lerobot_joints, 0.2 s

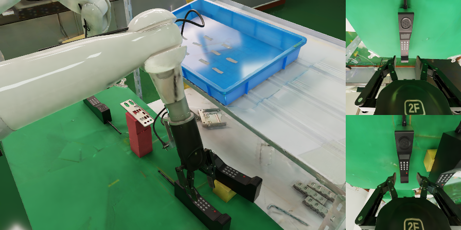R joints 130 -77 -125 75 -87 -81 58, 397 -334 100, 0 -43 -90, 100 1 -1, 64. L joints -137 78 131 -79 80 80 -58, 387 319 128, 0 43 -90, -100 1 1, 63. Camera 2 -675 817, 49 59 -64, 77 -64 -1
{"right_j1.pos": 129.8, "right_j2.pos": -76.8, "right_j3.pos": -125.5, "right_j4.pos": 75.3, "right_j5.pos": -87.0, "right_j6.pos": -80.5, "right_j7.pos": 58.2, "right_grip.pos": 67, "left_j1.pos": -137.0, "left_j2.pos": 77.6, "left_j3.pos": 131.2, "left_j4.pos": -78.7, "left_j5.pos": 79.8, "left_j6.pos": 80.4, "left_j7.pos": -57.7, "left_grip.pos": 66}

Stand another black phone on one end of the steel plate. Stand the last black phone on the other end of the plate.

{"right_j1.pos": 129.8, "right_j2.pos": -76.8, "right_j3.pos": -125.5, "right_j4.pos": 75.3, "right_j5.pos": -87.0, "right_j6.pos": -80.5, "right_j7.pos": 58.2, "right_grip.pos": 66, "left_j1.pos": -135.3, "left_j2.pos": 78.9, "left_j3.pos": 132.4, "left_j4.pos": -78.8, "left_j5.pos": 81.4, "left_j6.pos": 79.9, "left_j7.pos": -59.6, "left_grip.pos": 66}
